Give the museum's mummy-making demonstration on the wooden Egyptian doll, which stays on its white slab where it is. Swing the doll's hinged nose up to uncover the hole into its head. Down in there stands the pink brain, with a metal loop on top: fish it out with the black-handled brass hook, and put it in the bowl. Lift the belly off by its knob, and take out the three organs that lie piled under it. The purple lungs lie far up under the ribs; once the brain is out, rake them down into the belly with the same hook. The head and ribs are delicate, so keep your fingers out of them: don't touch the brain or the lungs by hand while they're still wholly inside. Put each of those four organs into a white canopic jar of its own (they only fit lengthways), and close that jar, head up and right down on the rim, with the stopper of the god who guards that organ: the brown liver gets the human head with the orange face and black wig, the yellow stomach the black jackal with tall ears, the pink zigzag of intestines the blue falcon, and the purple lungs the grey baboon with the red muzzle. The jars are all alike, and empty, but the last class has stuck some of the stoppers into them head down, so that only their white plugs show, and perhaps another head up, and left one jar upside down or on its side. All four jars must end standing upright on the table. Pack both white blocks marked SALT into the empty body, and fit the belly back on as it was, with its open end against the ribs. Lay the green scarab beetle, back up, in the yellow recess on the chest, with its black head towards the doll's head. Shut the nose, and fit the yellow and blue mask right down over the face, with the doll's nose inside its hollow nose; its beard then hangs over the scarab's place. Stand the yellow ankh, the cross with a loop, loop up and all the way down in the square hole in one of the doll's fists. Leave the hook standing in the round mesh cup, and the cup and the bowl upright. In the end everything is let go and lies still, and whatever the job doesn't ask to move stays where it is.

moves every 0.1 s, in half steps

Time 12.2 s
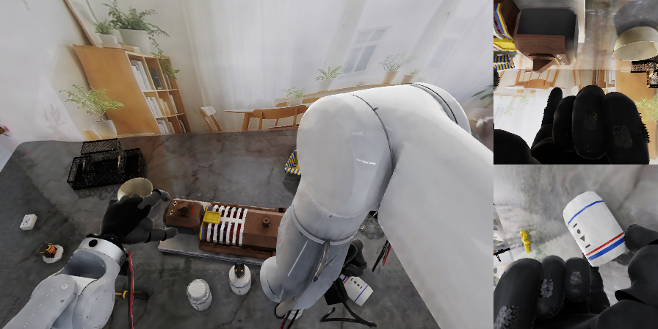C549 R555670311522594474423500436042e527545295 L451643337562574526473489596062e408611211

L544488509491506513500
L538488508494506513492
L536498507487504520492
L545492507489506517500
L529490507496504507500
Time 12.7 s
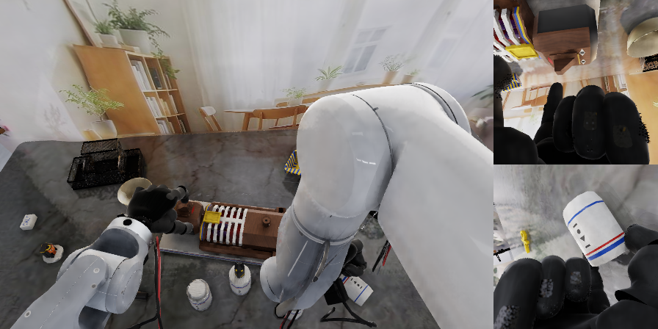C549 R555670311522594474423500436042e527545295 L461642338551585516478495597052e409613221

L521494504496504507491
L519498503494502510491
L523494505495502508500
L521496504496504507500
L518496505497502505500
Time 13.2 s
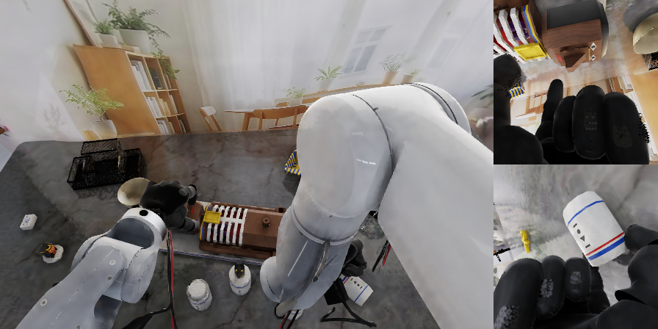C549 R555670311522594474423500436042e527545295 L465642339545589511480498598043e410614226

L517498504496502507500
L518498502496502507500
L513498501
L508500503
hold
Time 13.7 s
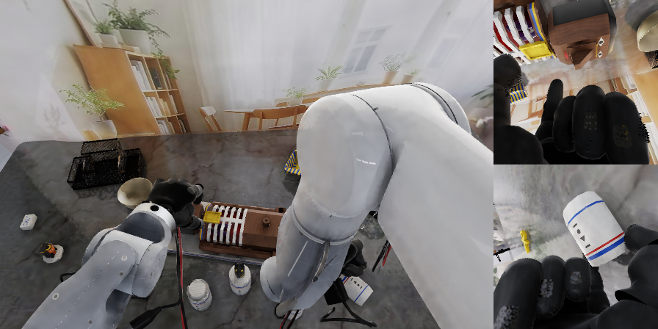C549 R555670311522594474423500436042e527545295 L468641339542590508481500598043e411615229

hold
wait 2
R500492500
R500482500
R497450501
R497422501
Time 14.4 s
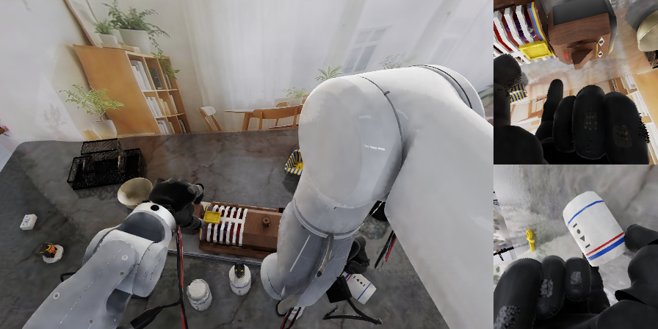C549 R555663311523594473423500436042e527539294 L468641339542590508481500598043e411615229

R497422512506500509490
R498432522512496515490
R501454529519494522490
R499470535523494527490
R505480529523496527490
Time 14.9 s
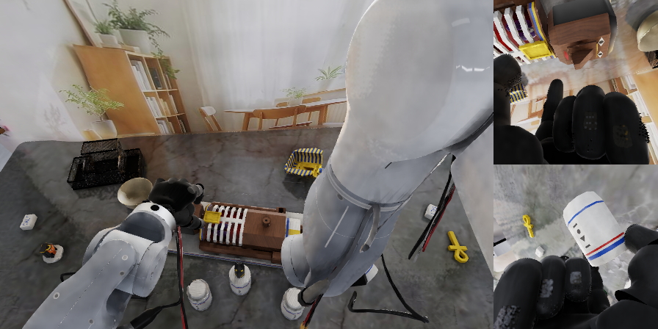C549 R554651318506599489427497432042e534523293 L468642339542590508481500598043e411615229

R505482529523494527490e563478505
R506486520522494526490e566486504
R505490515520496527490
R506492509520496527490
R508494505522496528490
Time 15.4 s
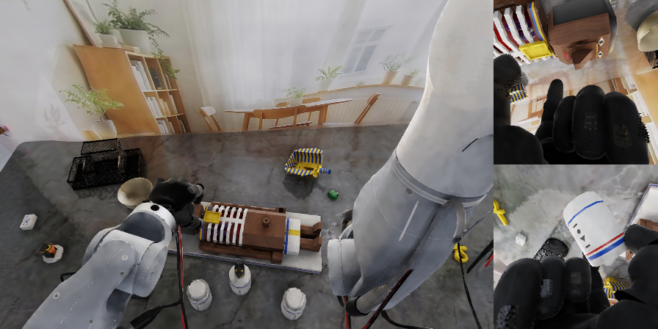C549 R554647324480597510433494426042e548521294 L468642339542590508481500598043e411615229

R508498498522496528490
R507502493520496527490
R508506488520494525490
R509508487522494526490
R510512480520496527490
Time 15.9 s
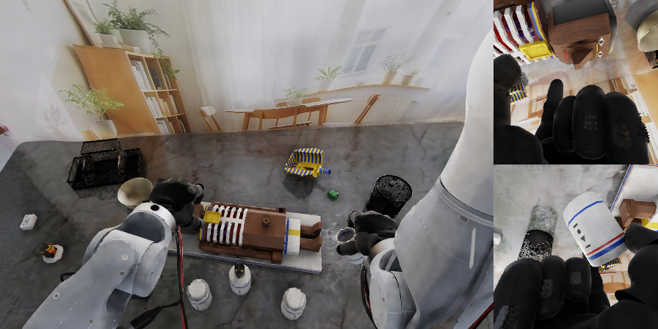C549 R553646325457586527439494421042e559528295 L468642339542590508481500598043e411615229

R510514478519496526490
R509516475519496526490
R508520472520496527490e724588417
R518522471521502530490
R519526470521504530490
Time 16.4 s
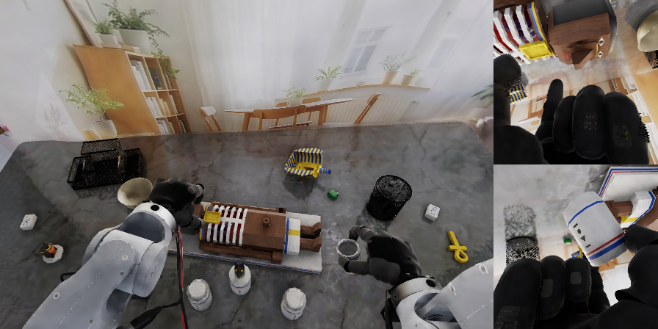C549 R553649319434565538447496415042e594547284 L468642339542590508481500598043e411615229

R514532464519500526490e595598397
R515534465515502521490e565584409
R515530469511502516490
R506518483506502509490
R502516485505500508490e513530465
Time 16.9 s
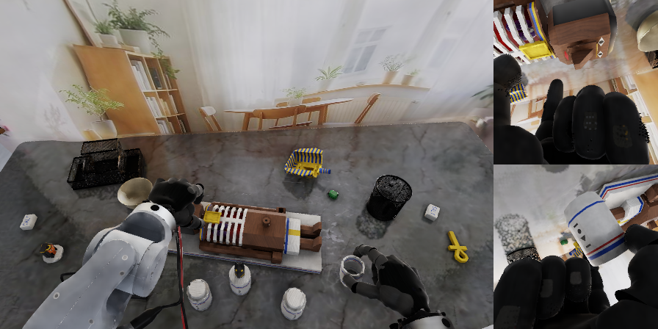C549 R554654312423546545449499414042e608565266 L468642339542590508481500598043e411615229

R499512487508498510490e515532462
R505516484506500509490
R502514485505500508490
R501512487506498506490
R503512488506498506490
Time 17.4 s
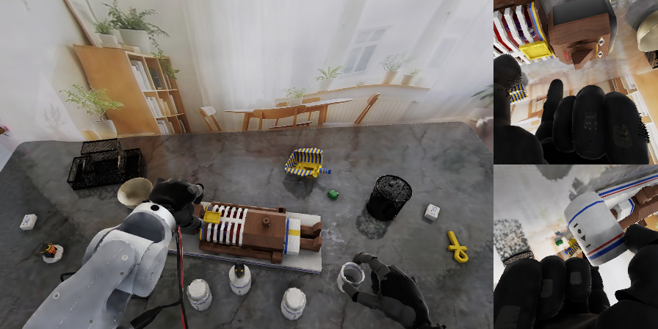C549 R554657309419537546451500413042e610571259 L468642339542590508481500598043e411615229

R505512489506500506490
R503506492e506516475
R502504497
hold
hold
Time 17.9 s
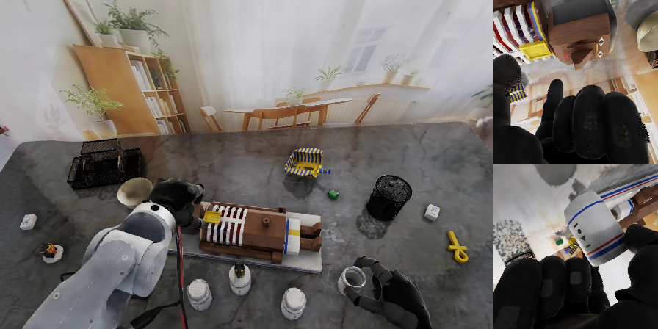C549 R555658307419535547450501413042e611575255 L468642339542590508481500598043e411615229

hold
R499510502501500503490
R499516502
R499518502500500504490
R502516501e502518478
R502516501e504518472
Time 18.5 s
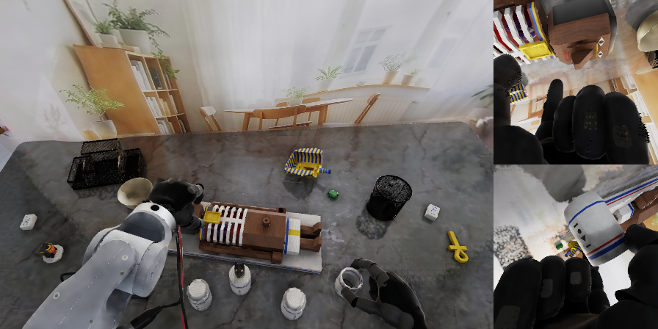C549 R554661308417532546451500413042e610578254 L468642339542590508481500598043e411615229

R504512500
R501510498
R500510500
R500508500501500503525e502510482
R499502502501500503525e503508481
